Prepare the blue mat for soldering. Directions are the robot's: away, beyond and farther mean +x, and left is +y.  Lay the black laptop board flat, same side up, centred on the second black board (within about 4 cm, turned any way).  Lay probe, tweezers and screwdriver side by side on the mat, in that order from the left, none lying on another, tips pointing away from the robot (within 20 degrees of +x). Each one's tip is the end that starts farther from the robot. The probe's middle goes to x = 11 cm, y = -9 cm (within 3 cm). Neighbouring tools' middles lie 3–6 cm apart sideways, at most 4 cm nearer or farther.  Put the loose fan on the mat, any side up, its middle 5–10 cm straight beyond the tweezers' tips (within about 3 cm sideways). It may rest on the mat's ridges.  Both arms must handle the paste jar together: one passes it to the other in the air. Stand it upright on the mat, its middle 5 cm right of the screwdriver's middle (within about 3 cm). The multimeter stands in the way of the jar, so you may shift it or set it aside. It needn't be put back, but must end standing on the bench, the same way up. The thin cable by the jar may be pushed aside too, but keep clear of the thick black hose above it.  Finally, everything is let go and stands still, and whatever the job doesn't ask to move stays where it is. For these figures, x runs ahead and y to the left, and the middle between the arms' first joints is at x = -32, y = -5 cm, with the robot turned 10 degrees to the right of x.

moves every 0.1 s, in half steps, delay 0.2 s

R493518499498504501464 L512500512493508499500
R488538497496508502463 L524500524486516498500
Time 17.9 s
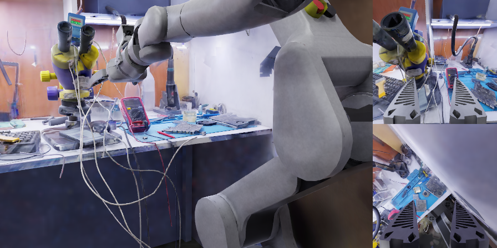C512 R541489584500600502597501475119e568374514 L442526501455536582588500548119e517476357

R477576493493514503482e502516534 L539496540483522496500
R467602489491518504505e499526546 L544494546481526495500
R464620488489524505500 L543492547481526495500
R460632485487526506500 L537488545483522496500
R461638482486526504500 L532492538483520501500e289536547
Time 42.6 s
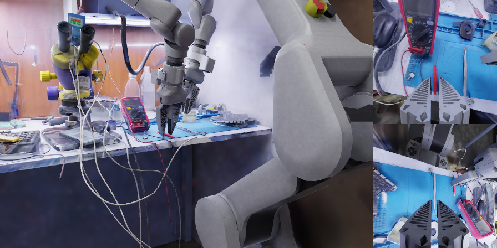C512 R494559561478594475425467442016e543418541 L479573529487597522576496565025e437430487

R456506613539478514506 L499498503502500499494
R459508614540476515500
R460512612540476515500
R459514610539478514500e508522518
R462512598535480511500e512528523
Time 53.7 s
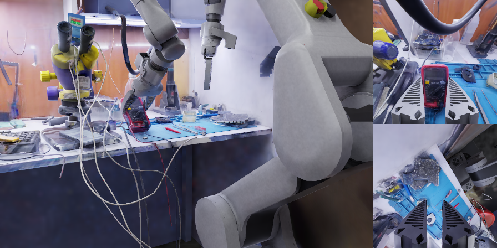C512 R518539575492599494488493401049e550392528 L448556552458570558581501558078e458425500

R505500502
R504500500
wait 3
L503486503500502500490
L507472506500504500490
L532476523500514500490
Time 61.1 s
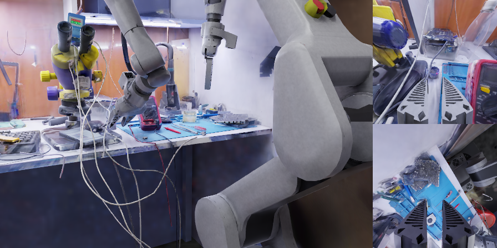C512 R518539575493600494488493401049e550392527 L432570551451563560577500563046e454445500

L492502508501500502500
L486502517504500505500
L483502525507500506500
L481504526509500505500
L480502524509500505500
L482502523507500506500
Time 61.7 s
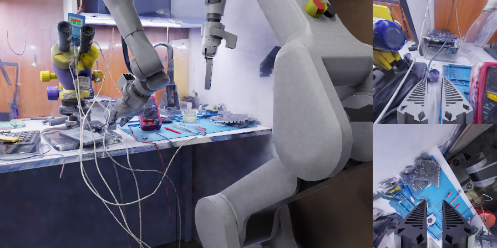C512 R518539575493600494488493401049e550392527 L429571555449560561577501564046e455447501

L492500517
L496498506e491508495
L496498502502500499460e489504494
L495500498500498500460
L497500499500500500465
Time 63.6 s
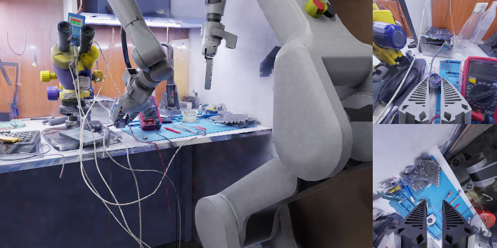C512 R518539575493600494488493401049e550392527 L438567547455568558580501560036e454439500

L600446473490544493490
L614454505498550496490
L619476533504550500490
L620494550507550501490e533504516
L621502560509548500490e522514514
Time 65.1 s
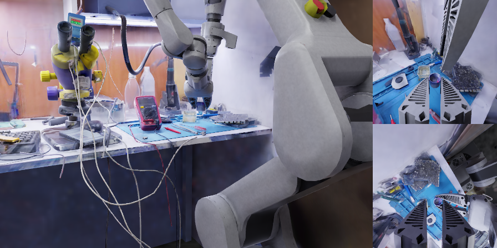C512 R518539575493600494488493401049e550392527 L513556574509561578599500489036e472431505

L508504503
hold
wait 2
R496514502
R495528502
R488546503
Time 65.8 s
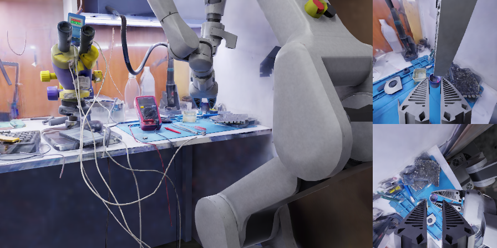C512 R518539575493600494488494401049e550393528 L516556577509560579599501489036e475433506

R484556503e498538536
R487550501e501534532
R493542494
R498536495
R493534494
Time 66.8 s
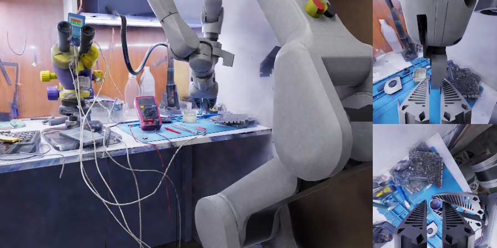C512 R517557576493600494488494401049e547403536 L517556577509560579599501489036e475433506

R494502501499500503460
R495502502500500500464
R496500502500498500464
R498500501500500500464
hold
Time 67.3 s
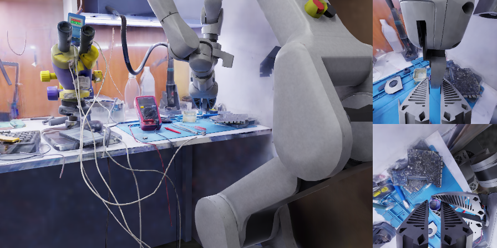C512 R516557575493600494488493401037e547404536 L516556577508560579599501489036e475433506

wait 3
L503498501499500498524
L503498501499500498524
L502500499500500500523
L494502501499500503505
L494502501
L496500500
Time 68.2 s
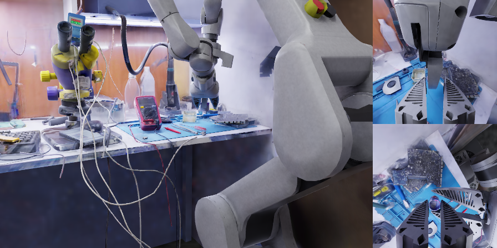C512 R516557575493600494488493401037e547404536 L517556577509560579599500488059e475433506

hold
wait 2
L496496482
L496492462
L485480430497498499500
L478472405493498499500
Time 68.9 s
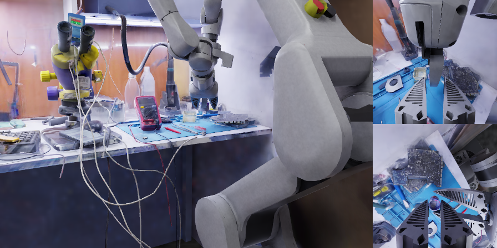C512 R516557575493600494488493401037e547404536 L516556574508561579599501489059e474431506

R495514489496500502490 L454462396480492500500
R491526480495500502490 L435454397470488502500
R484542470491500504490 L429450409468488501500
R480552465489498505490 L431452419470488502500e438374418
R486546473493498503490 L449460444478490501500e461406432
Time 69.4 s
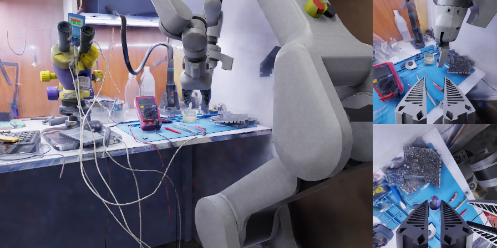C512 R515560573492599492488491401037e547406537 L505550549503574567600500495059e467417500

R493534484 L469468464487496501500
R495526493 L485482485
R496526495 L497492497
R495516498
R497506499
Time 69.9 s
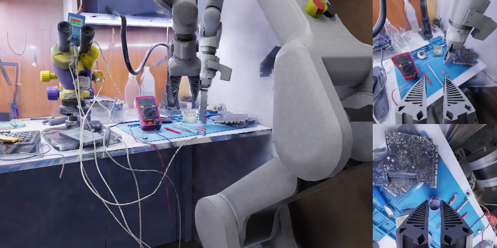C512 R513569569491599488489487402037e546413541 L496544538499583556600501501059e459399487

hold
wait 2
R498500501501500502516
R498500501501500502516
R500500500500500500515
hold
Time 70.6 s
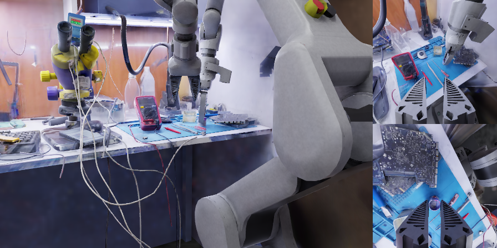C512 R513571569490599488489487402043e546414541 L496543538499583556600501501059e459399487

hold
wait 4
R501484502
R503468503
R509438511
R515416515
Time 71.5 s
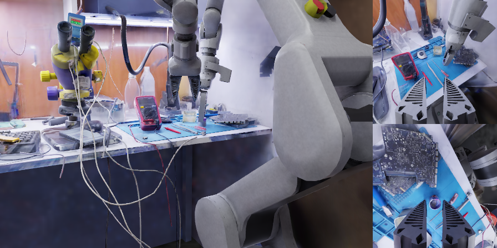C512 R513569569490599488489486402051e546412541 L496543538499583556600501500059e459399487

R523408527
R530410533
R523434527
R515454520
R510478509
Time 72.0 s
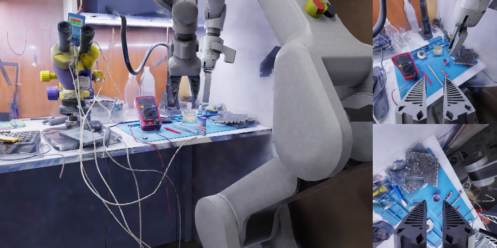C512 R517548574490599488489486402051e550401536 L496543538499583556600501500059e459399487

R507492506
R504498500
R504498500
R504500500
R504500500
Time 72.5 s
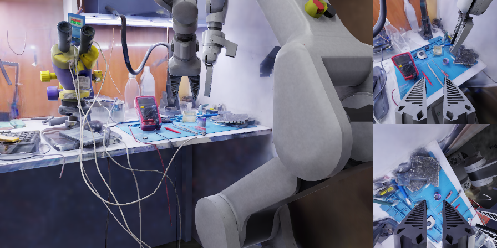C512 R518546575490599488489487402051e552398535 L496543538499583556600501500059e459399487

hold
hold
hold
hold
hold
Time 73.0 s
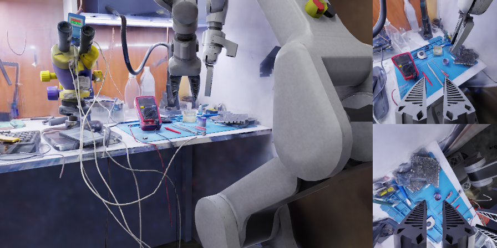C512 R518546575490599488489487402051e552398535 L496543538499583556600501500059e459399487

hold
hold
hold
hold
hold
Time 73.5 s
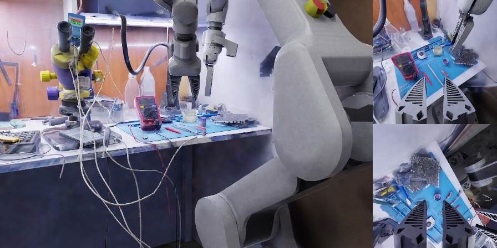C512 R519546575490599488489487402051e552398535 L496543538499583556600501500059e459399487

done
